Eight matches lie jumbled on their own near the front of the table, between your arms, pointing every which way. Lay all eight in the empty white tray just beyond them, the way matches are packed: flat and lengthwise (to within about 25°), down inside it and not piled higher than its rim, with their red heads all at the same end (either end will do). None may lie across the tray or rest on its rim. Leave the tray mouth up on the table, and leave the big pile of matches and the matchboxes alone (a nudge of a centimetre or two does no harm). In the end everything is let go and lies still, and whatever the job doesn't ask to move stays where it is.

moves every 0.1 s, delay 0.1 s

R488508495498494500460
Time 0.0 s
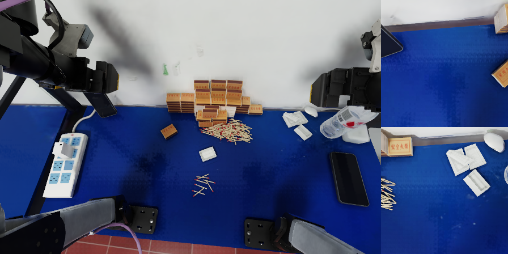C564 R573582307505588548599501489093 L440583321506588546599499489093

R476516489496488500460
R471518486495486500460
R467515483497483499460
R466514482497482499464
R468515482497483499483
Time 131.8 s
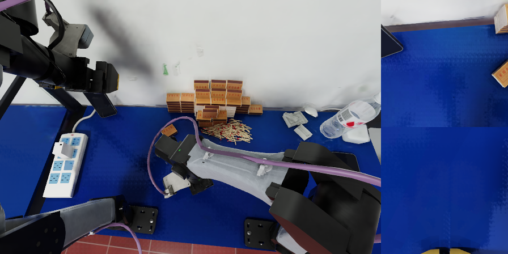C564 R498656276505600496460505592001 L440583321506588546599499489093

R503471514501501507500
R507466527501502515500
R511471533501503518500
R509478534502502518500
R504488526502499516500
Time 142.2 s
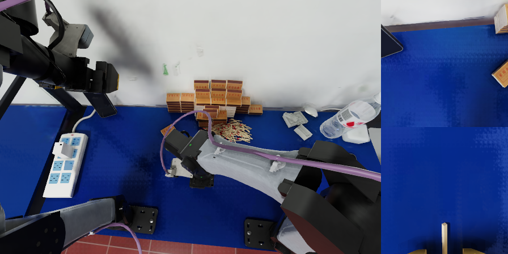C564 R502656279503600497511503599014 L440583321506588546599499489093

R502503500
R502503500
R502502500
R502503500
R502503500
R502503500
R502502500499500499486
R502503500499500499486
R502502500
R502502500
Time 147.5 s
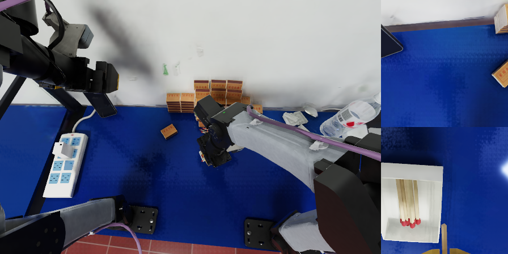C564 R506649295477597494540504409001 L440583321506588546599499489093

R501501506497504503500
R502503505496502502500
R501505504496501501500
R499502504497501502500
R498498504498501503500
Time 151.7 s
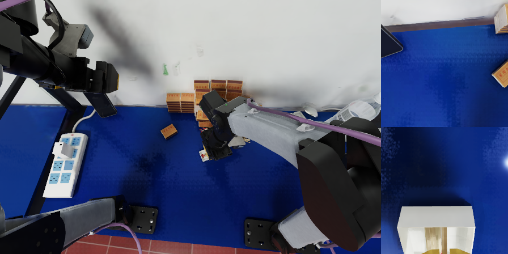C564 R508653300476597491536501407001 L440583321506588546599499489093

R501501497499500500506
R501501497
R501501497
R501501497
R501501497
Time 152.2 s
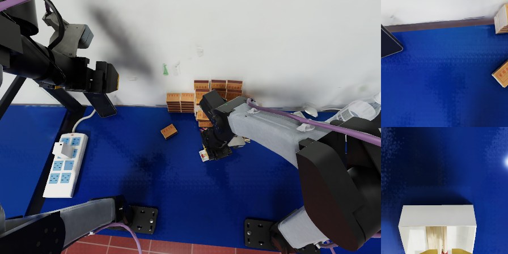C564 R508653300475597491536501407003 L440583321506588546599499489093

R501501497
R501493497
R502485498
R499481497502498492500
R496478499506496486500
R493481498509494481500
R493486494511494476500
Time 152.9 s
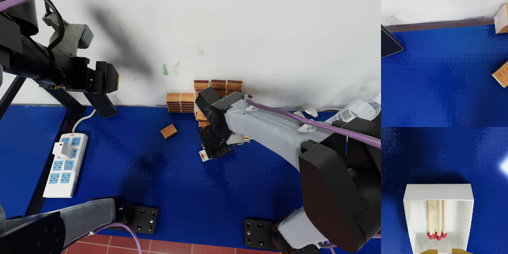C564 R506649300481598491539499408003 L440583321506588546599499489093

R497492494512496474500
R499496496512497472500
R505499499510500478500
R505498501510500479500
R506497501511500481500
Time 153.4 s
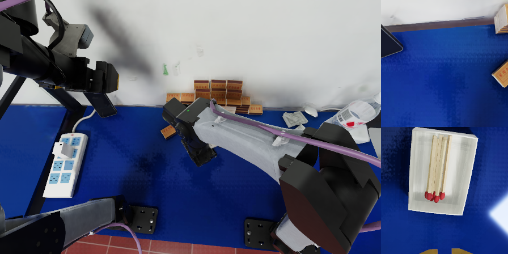C564 R500646296504600501548499412003 L440583321506588546599499489093

R502496502511499481500
R502497501509499485500
R503496502509499486500
R504496502510499485500
R501496501511498484500
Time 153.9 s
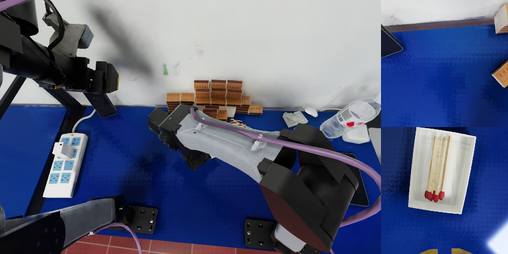C564 R499646296518598508551498414003 L440583321506588546599499489093

R500496501511498485500
R504496502509499488500
R507495504507500491500
R508495504506501493500
R506495504505500494500
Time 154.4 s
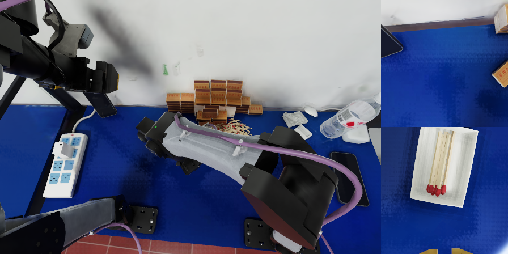C564 R497646295527595515553498415003 L440583321506588546599499489093

R506496504505500494500
R505496503505500495500
R505496503505500495500
R505496503505500495500
R505496503505500495500
R505496503505500495500
R505496503504500495500
R505496503504500495500
R504497502504500495500
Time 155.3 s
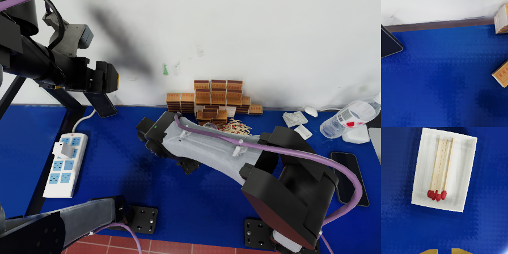C564 R498646295528595516552499415003 L440583321506588546599499489093

R503498502504500496500
R503498502503500496500
R503498501503500497500
R503498501503499497500
R503498501503499497500
R503498501503499497500
R503498501503499497500
R503498501503499497500
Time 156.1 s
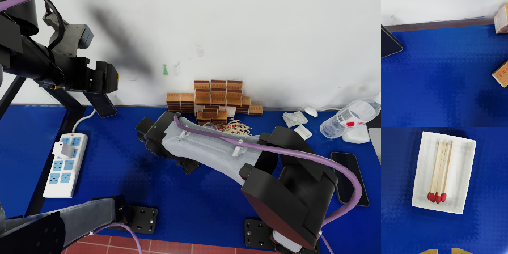C564 R498645295529594517552499415003 L440583321506588546599499489093

R502498501502500497500
R502499501
R502499500
hold
hold
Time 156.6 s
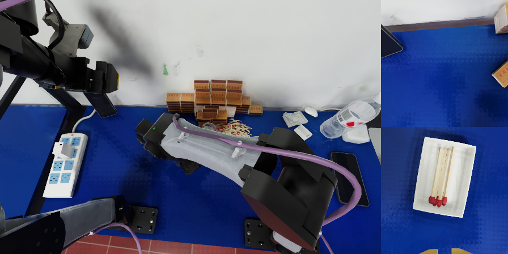C564 R499645296531593519552500415003 L440583321506588546599499489093

hold
R500482501500500499540
R500465501500500499540
R500451501500500500540
R503445498500500499540
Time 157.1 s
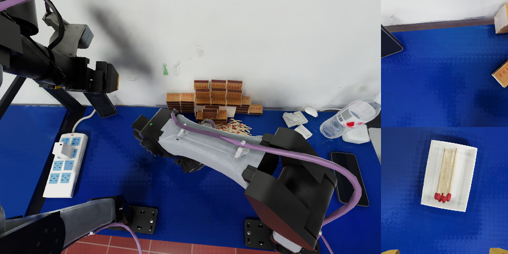C564 R497640297531593519552500415047 L440583321506588546599499489093

R507459495499500498540
R509474494499500498521
R510486493499500499506
R507490495
R504490497
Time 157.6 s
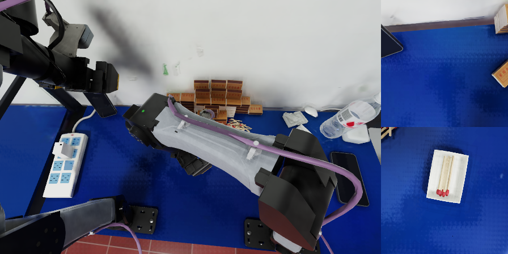C564 R498630297533593518552498415092 L440583321506588546599499489093

R503490498
R503491498
R503491498
R503491498
R503491498
R503491498
R503491498
R503492498
R503495498
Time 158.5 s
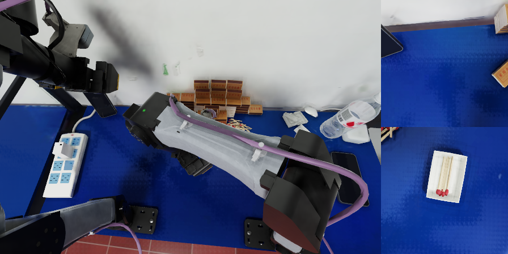C564 R498628296532593519552499415092 L440583321506588546599499489093

R502499498
R502500498
R502500499
R502500499
R502500499
R502500499
R502500499
R502500499
R502500499
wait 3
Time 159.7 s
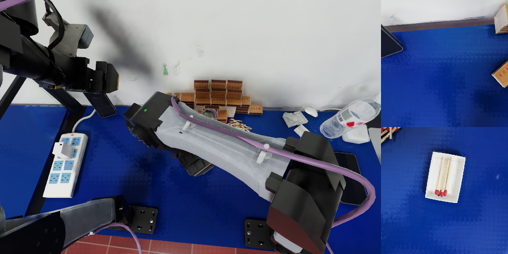C564 R498628296532593519552499415092 L440583321506588546599499489093

hold
hold
hold
hold
hold
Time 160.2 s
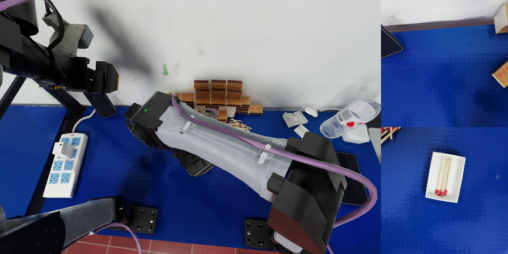C564 R498627296532593519552500415092 L440583321506588546599499489093

hold
hold
hold
hold
hold
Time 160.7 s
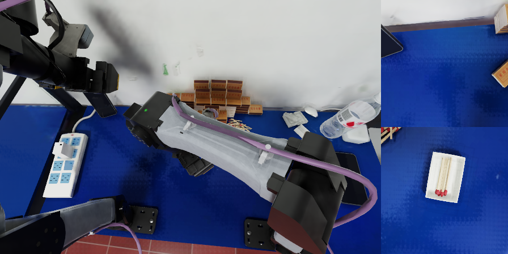C564 R498627296532593519552500415092 L440583321506588546599499489093

hold
hold
hold
hold
hold
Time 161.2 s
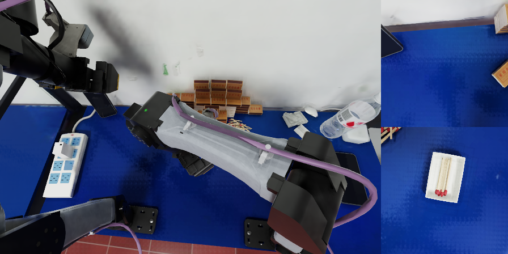C564 R498627296532593519552500415092 L440583321506588546599499489093

done
